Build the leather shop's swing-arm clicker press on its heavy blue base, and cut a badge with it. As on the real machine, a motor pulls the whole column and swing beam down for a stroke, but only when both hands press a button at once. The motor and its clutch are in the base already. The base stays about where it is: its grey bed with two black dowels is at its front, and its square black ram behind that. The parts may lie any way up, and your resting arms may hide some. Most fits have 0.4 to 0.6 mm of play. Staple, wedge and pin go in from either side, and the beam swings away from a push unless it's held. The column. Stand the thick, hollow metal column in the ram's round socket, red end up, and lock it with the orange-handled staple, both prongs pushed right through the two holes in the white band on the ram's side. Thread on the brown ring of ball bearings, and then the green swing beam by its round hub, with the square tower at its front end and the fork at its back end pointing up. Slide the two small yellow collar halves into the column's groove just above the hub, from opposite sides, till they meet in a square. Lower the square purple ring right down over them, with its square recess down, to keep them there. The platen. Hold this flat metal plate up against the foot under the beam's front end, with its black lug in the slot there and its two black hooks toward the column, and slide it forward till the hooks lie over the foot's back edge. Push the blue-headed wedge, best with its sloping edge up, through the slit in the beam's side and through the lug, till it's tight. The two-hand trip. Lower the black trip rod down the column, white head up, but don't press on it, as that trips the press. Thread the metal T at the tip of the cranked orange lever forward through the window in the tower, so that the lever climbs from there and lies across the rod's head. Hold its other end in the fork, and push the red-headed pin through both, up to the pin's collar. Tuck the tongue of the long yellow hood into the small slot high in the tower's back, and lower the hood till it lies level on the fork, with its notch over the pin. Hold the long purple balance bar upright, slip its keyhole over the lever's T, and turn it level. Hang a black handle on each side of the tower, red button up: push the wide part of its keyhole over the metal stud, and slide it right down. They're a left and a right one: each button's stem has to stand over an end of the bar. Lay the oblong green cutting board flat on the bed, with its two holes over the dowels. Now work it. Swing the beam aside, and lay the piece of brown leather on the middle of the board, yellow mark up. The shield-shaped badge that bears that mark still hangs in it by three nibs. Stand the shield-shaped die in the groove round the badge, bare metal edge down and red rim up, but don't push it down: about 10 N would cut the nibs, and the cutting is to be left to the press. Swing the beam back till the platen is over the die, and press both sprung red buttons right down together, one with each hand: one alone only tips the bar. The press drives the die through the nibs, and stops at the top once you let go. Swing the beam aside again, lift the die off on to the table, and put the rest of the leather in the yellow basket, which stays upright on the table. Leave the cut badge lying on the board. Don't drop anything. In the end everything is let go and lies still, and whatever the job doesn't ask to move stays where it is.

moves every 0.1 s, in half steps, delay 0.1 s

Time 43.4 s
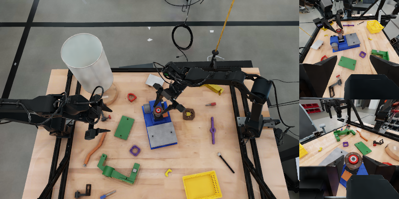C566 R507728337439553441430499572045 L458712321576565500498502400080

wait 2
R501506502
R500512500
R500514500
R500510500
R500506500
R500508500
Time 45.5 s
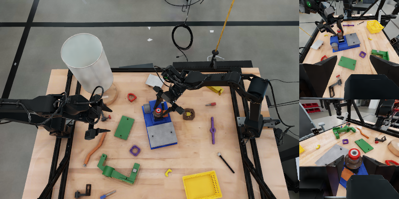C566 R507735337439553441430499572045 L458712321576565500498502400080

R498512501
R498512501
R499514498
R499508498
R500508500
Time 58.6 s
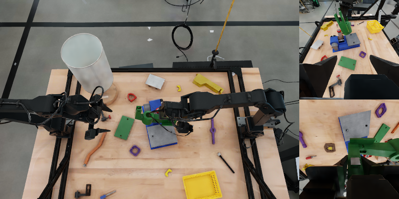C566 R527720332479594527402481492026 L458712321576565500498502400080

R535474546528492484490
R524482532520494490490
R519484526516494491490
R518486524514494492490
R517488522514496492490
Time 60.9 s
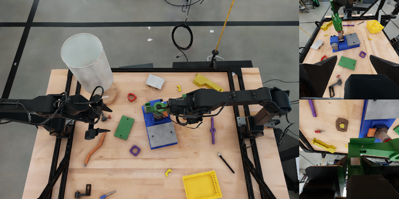C566 R537716346490585551402501479026 L458712321576565500498502400080

R500504503
hold
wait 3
R499506498
R499510498
R500512500
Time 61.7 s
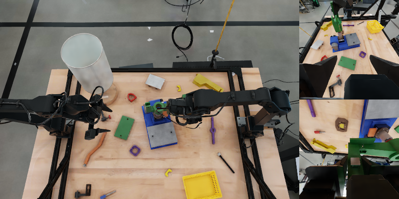C566 R537718347490585552402501480026 L458712321576565500498502400080

R500510500
R501506502
R501506502
R501510502
R500508500
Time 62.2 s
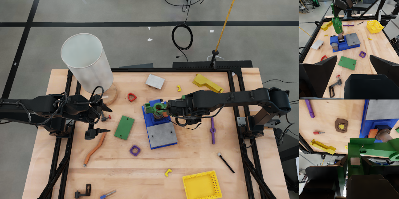C566 R537720347490585552402501480026 L458712321576565500498502400080

hold
hold
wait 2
R500508500
R500518500
R500524500
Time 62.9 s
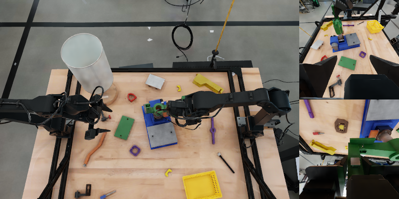C566 R537722347490585552402501480026 L458712321576565500498502400080

R500526500
R500524500
R500524500
R500514500
R500514500
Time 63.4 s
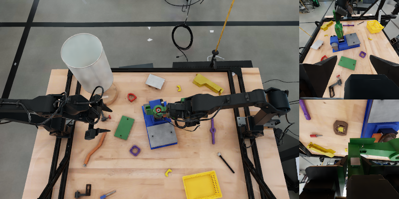C566 R537727347490585552402501480026 L458712321576565500498502400080

R500514500
R500516500
R500510500
R500508500
R502510499
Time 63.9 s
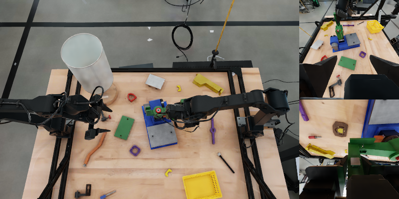C566 R537730347490585552402501480026 L458712321576565500498502400080

R500512500
R501510502
R501508502
R500504500
hold
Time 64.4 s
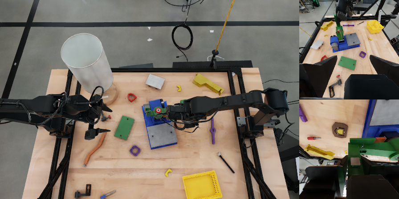C566 R537732347490585552402501480026 L458712321576565500498502400080

hold
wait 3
R500500500503500500514 L527502512500498500460
R502502499502500499514 L555502527498496501460
R500500500500500500513 L542498519500498500460
L542502519500500500460
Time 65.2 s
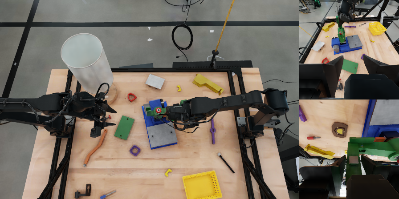C566 R537732347490584553402501480037 L464712324576565501500501400041

L555500524500500500465
L567502533500498500481
L542502519
R502488493 L542502519
R504474485 L555502524500504500500
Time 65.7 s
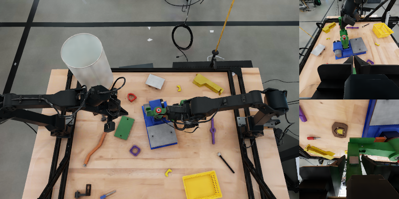C566 R537732347490585552402501480039 L476714329575567502501501400000

R504466479 L570502533
R503480488 L544500519
R505488484498498501500 L543500518500502500500
R507492472498494501500 L556502525500504500500
R508490464500492503500 L568502531500504500500
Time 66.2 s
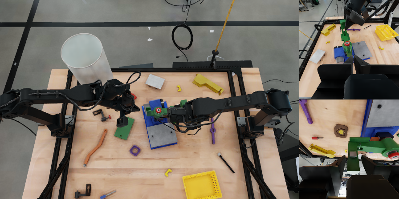C566 R538727342489585552402500479039 L489715335574567500499501400000

R506494478 L542502519
R510500473498494504500 L542500519500504500500
R513502460498490504500 L556500525499506498500
R515502449498486504500 L568500531499508498500
R509502468497492502500 L542502519
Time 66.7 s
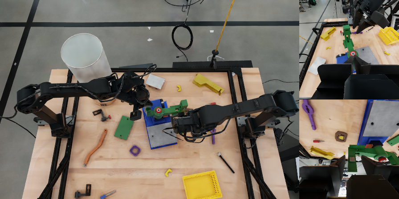C566 R540726333483585550404497471039 L503716342574567496495500400000

R511504462494492505500 L542502519500506500500
R515506444493486508500 L555502527500506500500
R521508427493482510500 L568502531499508498500
R513506458495490506500 L543500521
R511500472489498508500 L542502519499506498500
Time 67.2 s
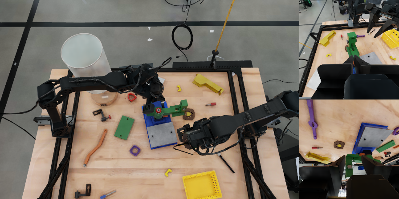C566 R543727320473586543408490461039 L516717348574567492489500401000

R512496473485504514500 L555502524500508497500
R515498466482504516500 L566502528500508497500
R514496475478512517500 L565506524500508497500
R514492485474518519500 L564510522499508498500
R513490490473522520500 L550516510
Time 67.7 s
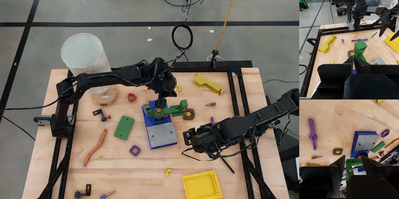C566 R547726314464588531409474468039 L530719354575565487483499401000

R511490494472522519500 L534520502
R508488501473522518500 L516512498
R508486504473524518500 L504504499
R508488507475526516500 L501498502
R506488508475526516500
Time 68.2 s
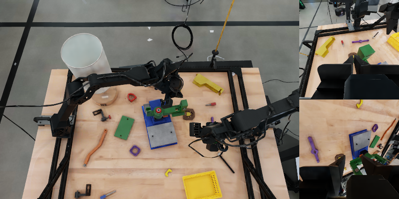C566 R549723313454587519411454495039 L536722354574565485481499402000

R506488511475524516500
R504486509475524516500
R506488511475524516500
R506488511475526516500
R507488512474524515500
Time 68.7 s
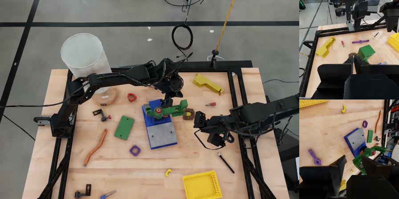C566 R550720315445583511421445525039 L536722354574565485481499402000

R505486514472524516500
R505486514473524518500
R505486514473524518500
R505486514475524516500
R506486511476520515500
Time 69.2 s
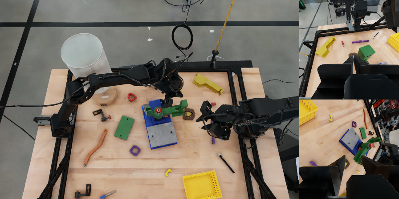C566 R551716319435576505438444554039 L536722354574565485481499402000

R505490506483514510500
R503494508486512508500
R502494506488510507500
R502494506487510510500
R502494506490508507500
